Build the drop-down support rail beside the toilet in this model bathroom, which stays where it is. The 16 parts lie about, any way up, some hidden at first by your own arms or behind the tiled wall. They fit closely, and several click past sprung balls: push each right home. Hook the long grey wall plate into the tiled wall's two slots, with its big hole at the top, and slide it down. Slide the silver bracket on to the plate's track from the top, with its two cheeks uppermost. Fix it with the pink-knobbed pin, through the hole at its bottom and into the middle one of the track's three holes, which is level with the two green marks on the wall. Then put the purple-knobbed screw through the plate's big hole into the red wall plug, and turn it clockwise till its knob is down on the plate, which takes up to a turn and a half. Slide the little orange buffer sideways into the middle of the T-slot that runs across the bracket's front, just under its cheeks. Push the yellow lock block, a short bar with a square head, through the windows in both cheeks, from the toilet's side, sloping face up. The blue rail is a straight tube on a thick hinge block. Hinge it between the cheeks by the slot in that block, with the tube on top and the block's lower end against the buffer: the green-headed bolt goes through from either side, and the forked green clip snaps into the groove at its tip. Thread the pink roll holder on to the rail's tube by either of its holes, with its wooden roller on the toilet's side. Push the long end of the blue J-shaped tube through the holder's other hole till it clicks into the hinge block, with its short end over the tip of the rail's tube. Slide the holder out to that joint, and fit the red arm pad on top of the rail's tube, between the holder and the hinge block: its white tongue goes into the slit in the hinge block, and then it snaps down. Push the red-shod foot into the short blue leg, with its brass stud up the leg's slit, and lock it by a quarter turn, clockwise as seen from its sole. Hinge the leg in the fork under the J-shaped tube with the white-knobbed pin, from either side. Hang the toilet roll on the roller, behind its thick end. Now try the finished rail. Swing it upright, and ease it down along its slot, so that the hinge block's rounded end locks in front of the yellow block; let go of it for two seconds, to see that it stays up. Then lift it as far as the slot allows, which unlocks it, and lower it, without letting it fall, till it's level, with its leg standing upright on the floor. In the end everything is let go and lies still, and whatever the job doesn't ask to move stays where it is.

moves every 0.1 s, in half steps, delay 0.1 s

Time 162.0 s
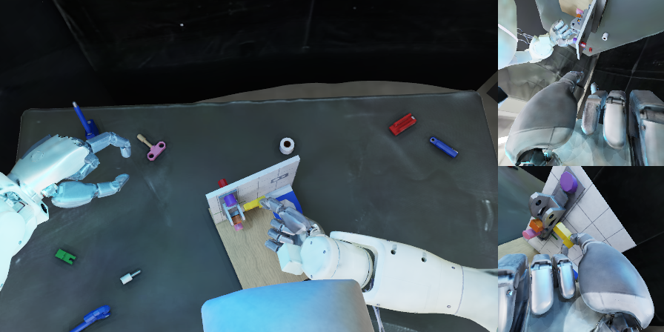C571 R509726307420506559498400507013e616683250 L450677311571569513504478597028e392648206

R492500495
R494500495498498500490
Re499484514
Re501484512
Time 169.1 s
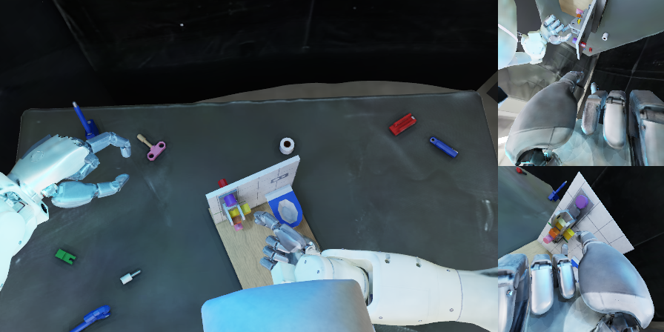C571 R507723299421508560497401510028e616680252 L450677311571569513504478597028e392648206

R539412532487512515500
R537396533480516524500
R530390529475518532500e531450495
R516396520472520540500e524452498
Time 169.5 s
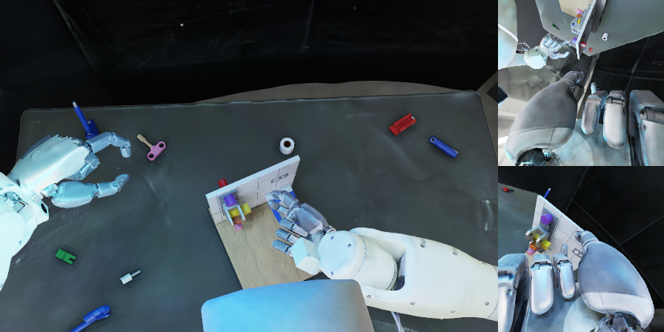C571 R514704304426505567513403522028e623674249 L450677311571569513504478597028e392648206

R507400513470522546500
R500420502466520545500
R494434497466520545500
R491452493464518547500e508480499
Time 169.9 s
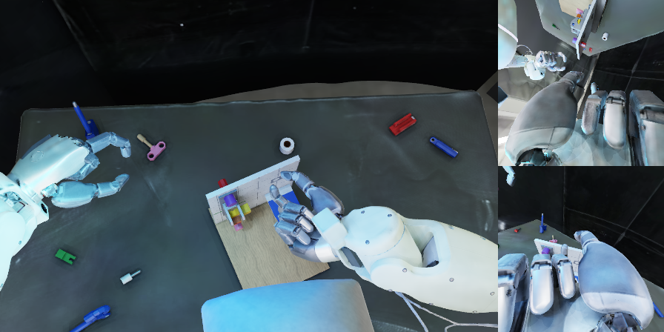C571 R515684306436500577548422540028e626667248 L450677311571569513504478597028e392648206

R489466491462516547500e508480499
R493480491462516543500
R495494492460514543500
R505508494458516542500
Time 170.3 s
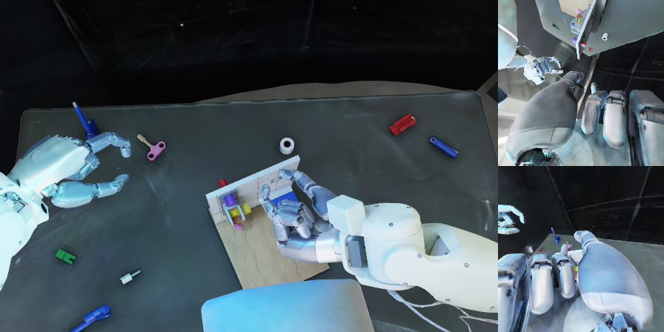C571 R513678304446503584575457550028e628666247 L450677311571569513504478597028e392648206

R512518497458518541500
R526534500458520539500
R540546505457524536500
R558562507459526531500
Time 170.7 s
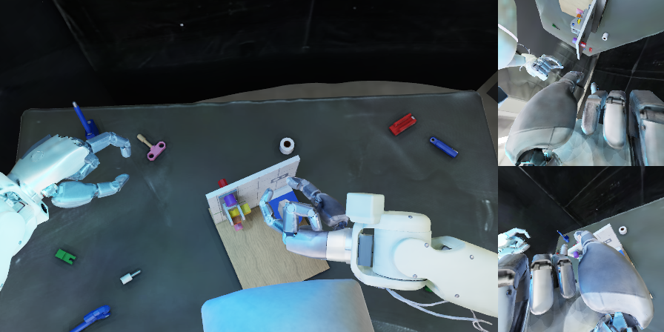C571 R516683303455516588589499546028e631668240 L450677311571569513504478597028e392648206

R570572504464528525500
R580582499466528519500
R585590491467528513500
R590592480469526507500e503542392
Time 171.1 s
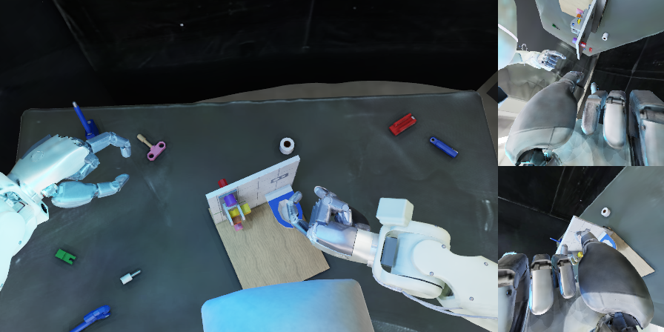C571 R532698304469532589594525524028e635671225 L450677311571569513504478597028e392648206

R593594474469526505500e499526394
R593592466472524502500
R590584460476520498500
R588578454478518494500
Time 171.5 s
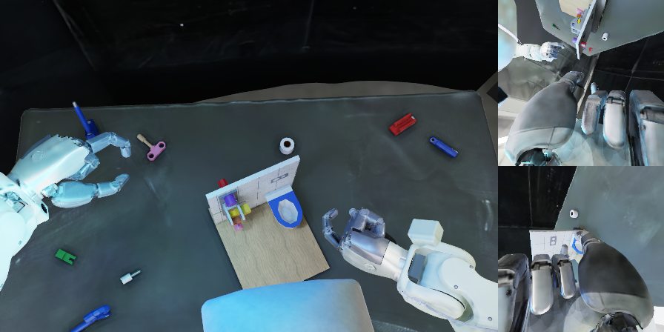C571 R551717299484550585595530501028e635675205 L450677311571569513504478597028e392648206

R589574450479518492500e498474430
R589570444479516492500e491482423
R590566440481514490500
R590560436481512488500
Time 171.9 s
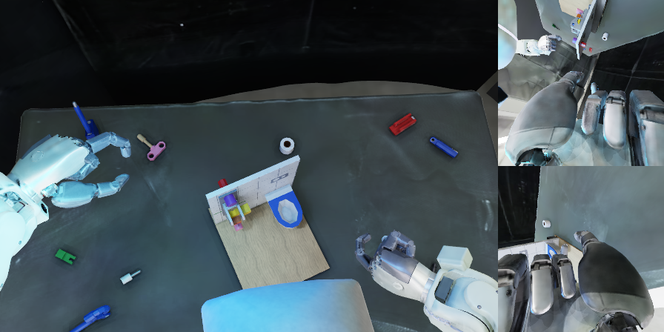C571 R570732288498562578596523485028e635670189 L450677311571569513504478597028e392648206

R588556433479512488500e473488423
R589554427479510486500e465492423
R589548425481508486500
R578546431481506488500
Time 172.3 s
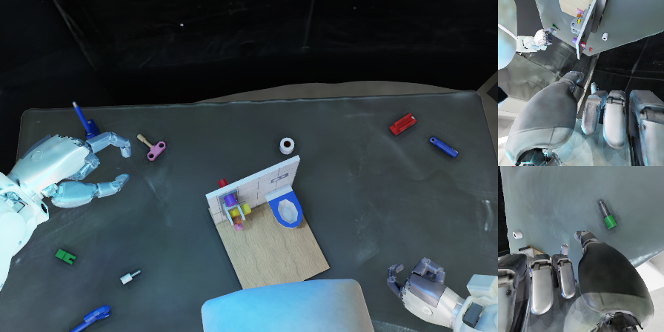C571 R590743273510573568596511475028e630666175 L450677311571569513504478597028e392648206

R568542440483504488500
R542534461489502493500e486504481
R518530481492500497500e487518491
R507516495
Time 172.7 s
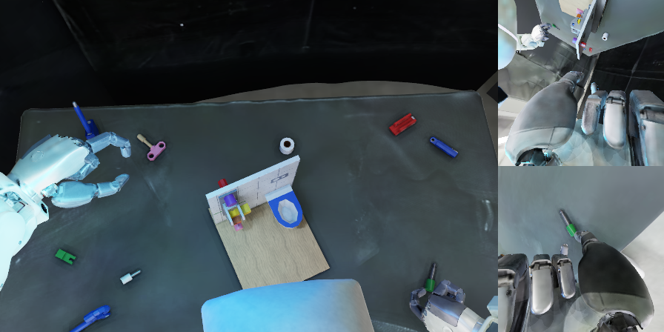C571 R601752263516579559596502472028e627663170 L450677311571569513504478597028e392648206

hold
hold
hold
R503514512502502500500
R506526523
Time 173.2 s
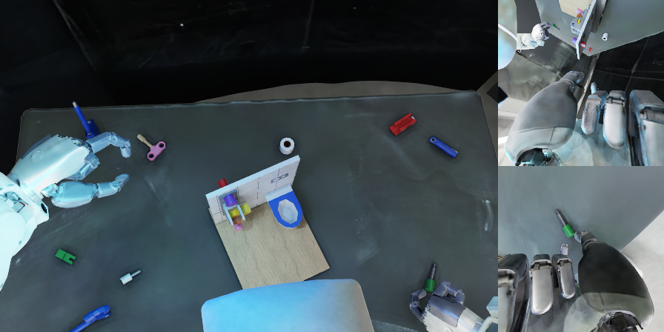C571 R602753263516579559596501472029e627665170 L450677311571569513504478597028e392648206

R504520518
R503512510e492522501
R501508508e488524497
R501508508
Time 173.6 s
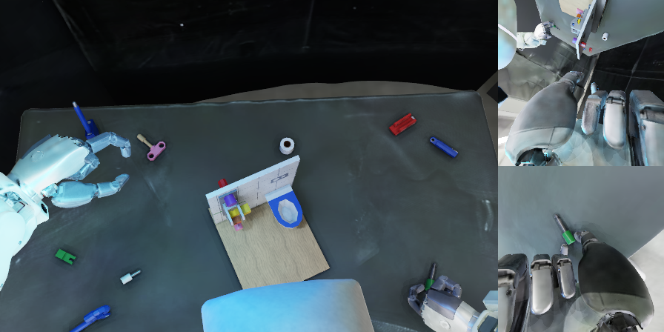C571 R603757266517579559596501471029e627669172 L450677311571569513504478597028e392648206

R501506506
R500504504
hold
Re492508495
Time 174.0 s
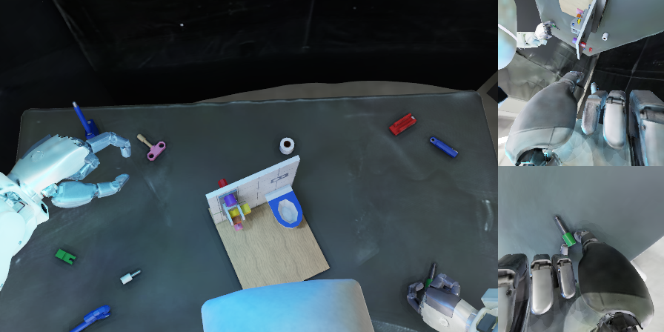C571 R603758267517579559596502471029e627671173 L450677311571569513504478597028e392648206

Re492508495
hold
hold
hold
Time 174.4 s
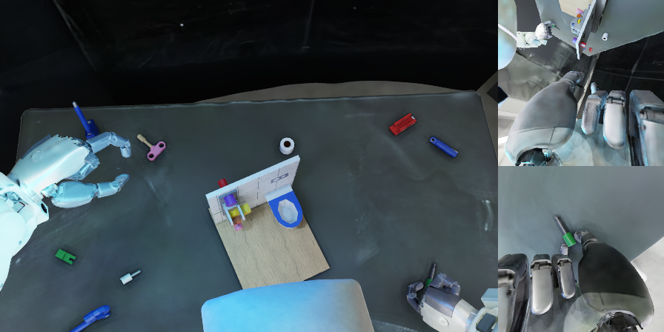C571 R603758267517579559596502471029e626672172 L450677311571569513504478597028e392648206

R502500500500500500470
R500500500500500500470
R500500500500500500488
R500500500500500500488
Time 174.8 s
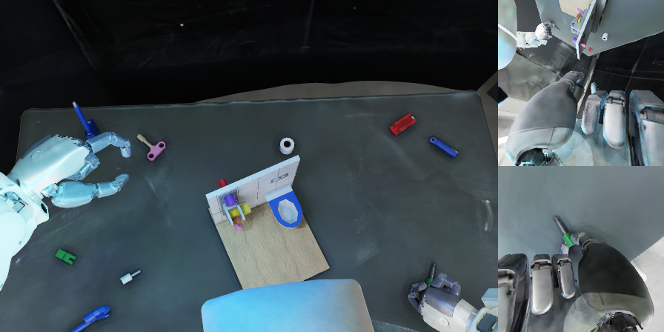C571 R603758267517579559596502471015e626672172 L450677311571569513504478597028e392648206

R500500500500500500488
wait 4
R500492500
R500484500
R500474500
R500466500
R500470498
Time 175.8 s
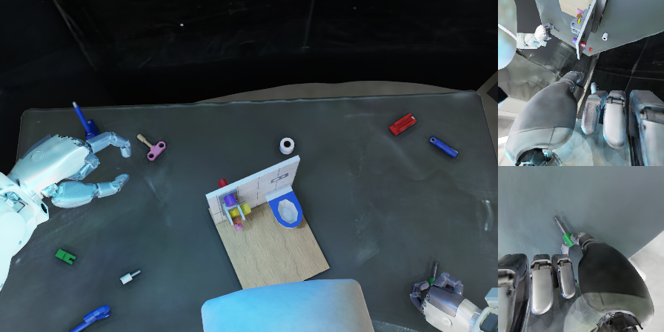C571 R603754267516579559596502471015e626670171 L450677311571569513504478597028e392648206

R500474498
R500486500
hold
hold
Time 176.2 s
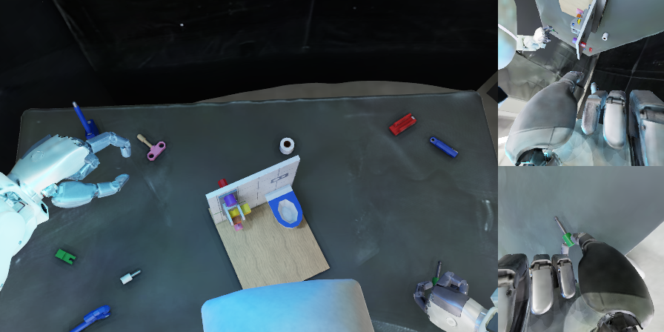C571 R603750267517579559596501471015e626668170 L450677311571569513504478597028e392648206

hold
L498482502500500496500
L493464505499500494500
L506430519494504479500
L524404528491508465500
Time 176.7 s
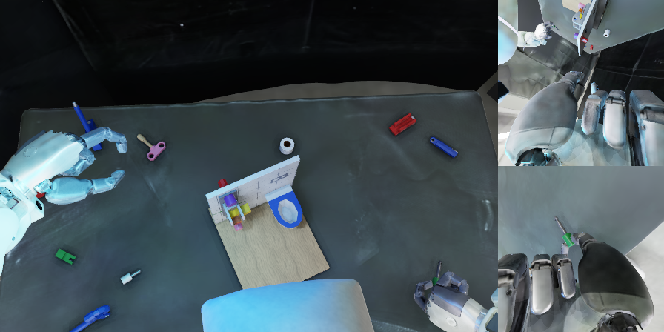C571 R603750267517579559596502471015e626668170 L450671313575566512503479598028e393647207

L539394536490512455500
L549394538488512449500
L553398539487514445500
L549400540487516441500
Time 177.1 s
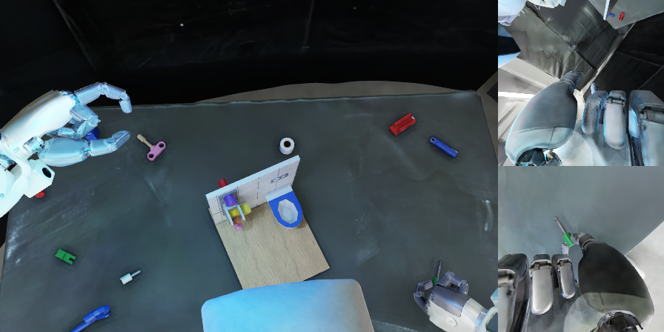C571 R603750267517579559596502471015e626668170 L458648320594535501505486599028e394643219

L539408540487516441500
L531414539487514441500
L519424540485514440500
L510432541485514440500e527528557
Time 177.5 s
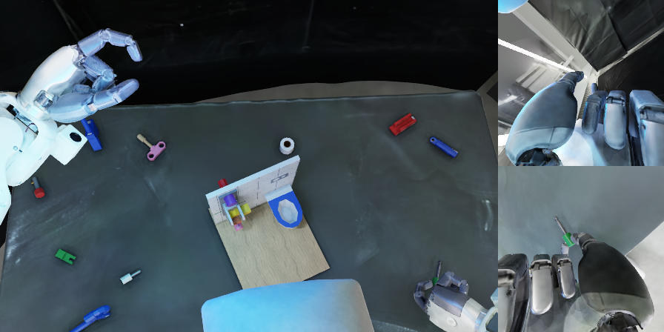C571 R603750267517579559596502471015e626668170 L464628329599489489510492599028e399642233

L498444544485510440500e526538550
L486458547483510440500
L474466548485510440500
L468476549483508440500
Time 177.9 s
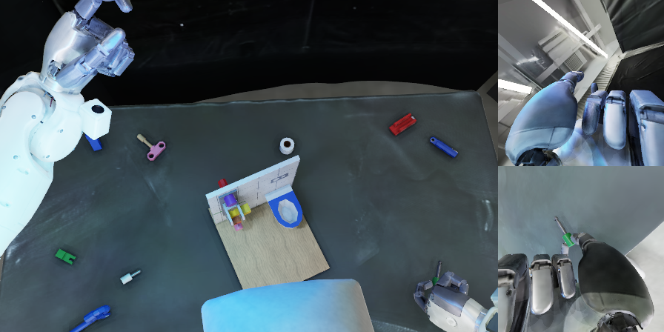C571 R603750267517579559596502471015e626668170 L462616339583446485516497599028e405648243

L459494553481506440500e531550535
L451504552483504438500e533560531
L443526555481502438500
L441538555481502440500
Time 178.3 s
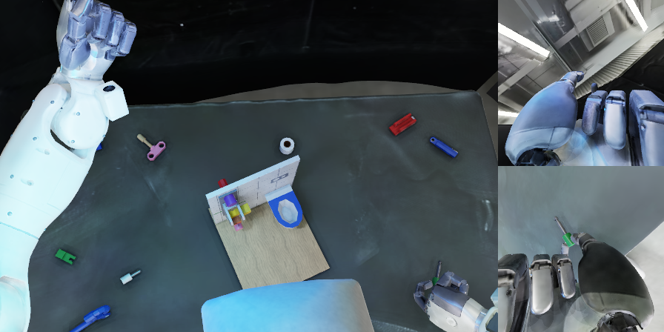C571 R603750267517579559596502471015e626668170 L452615351548413492519502598028e412657251

L437554553479502440500
L435566551479500440500e537558515
L438584547479498442500e539564511
L440600545477498442500
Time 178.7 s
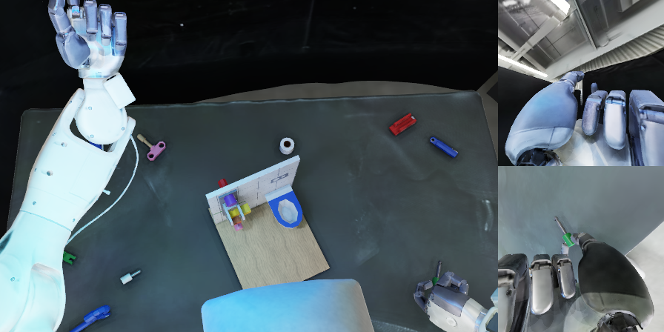C571 R603750267517579559596502471015e626668170 L437628362505400506522507597028e419666255

L445606537479496446500
L451610532480494450500
L456614524480494452500
L462616517482494454500e538550497
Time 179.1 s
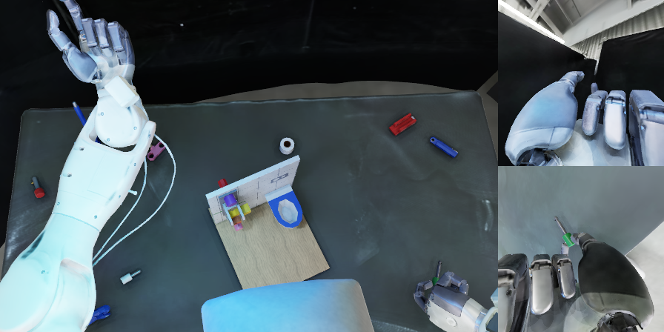C571 R603750267517579559596502471015e626668170 L426651369465409521522514596028e427676257

L467620511482494456500e539550493
L473626508480494456500
L478624500481492460500
L482624496481492462500
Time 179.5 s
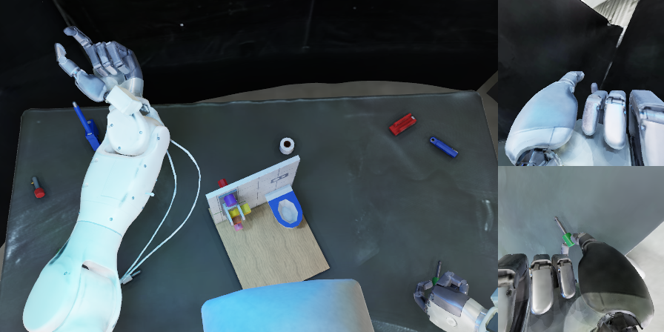C571 R603750267517579559596502471015e626668170 L419677371436429530523520595028e434685256

L487624491481492462500
L491624485481492462500
L496624480483492464500
L498624478483490464500
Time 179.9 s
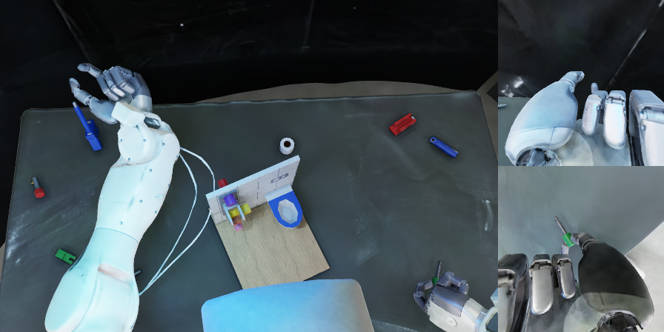C571 R603750267517579559596502471015e626668170 L416704369418454533523526594028e440690254

L500622474483490464500
L505620470483490464500
L501610468485490469500e529522490
L499596470486492473500e527518492
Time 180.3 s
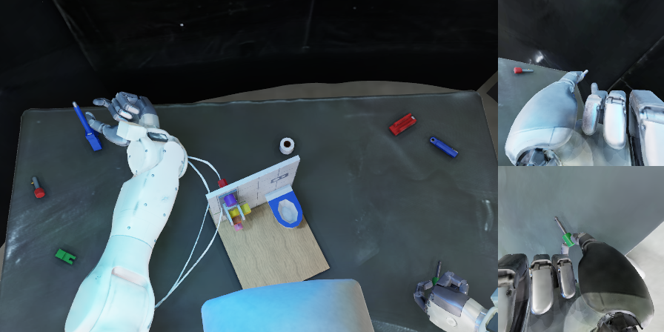C571 R603750267517579559596502471015e626668170 L416729362406482530524532592028e446694253

L492564481489496483500
L485534493495498490500
L490514499
L498502500
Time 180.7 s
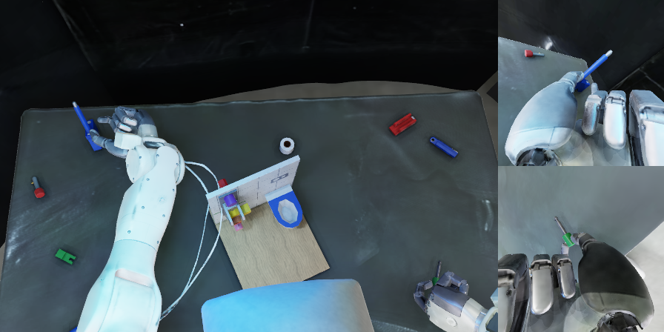C571 R603750267517579559596502471015e626668170 L414741359404495528525535591028e448696252

hold
hold
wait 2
L480502504
L461502509
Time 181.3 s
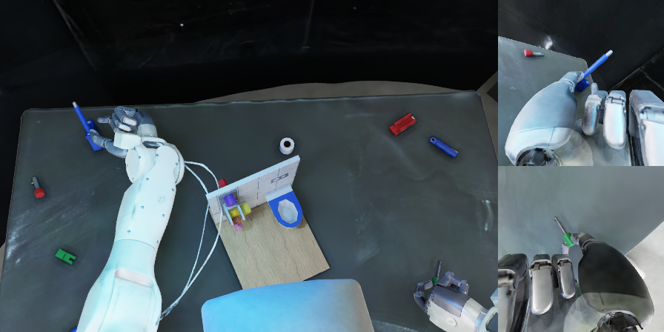C571 R603750267517579559596502471015e626668170 L413741359404495528525534591028e448696253

L471496510
L485496507
L490498505
L490498503
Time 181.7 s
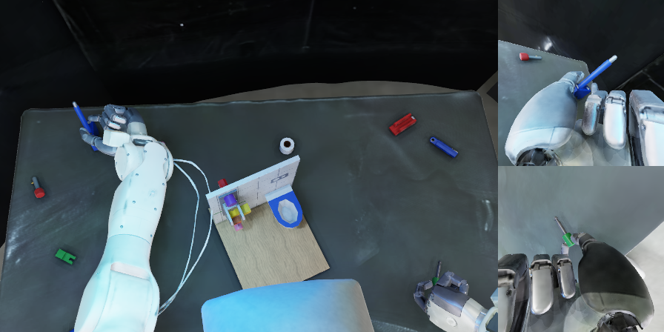C571 R603750267517579559596502471015e626668170 L407741360404495528525535591028e448693255

L494498503
L494498501
hold
hold
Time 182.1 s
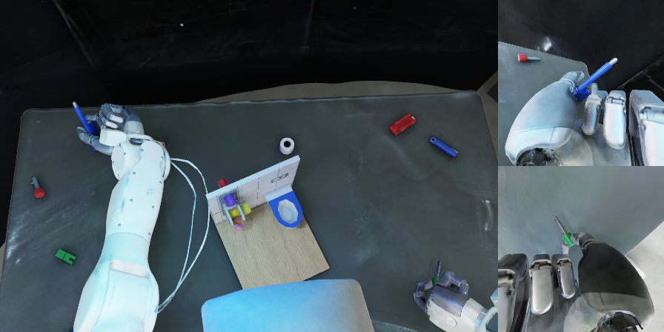C571 R603750267517579559596502471015e626668170 L406741361404495528525534591028e448693255

hold
hold
L500500502500500500470
L500500502500500500470
L502498502502500500492
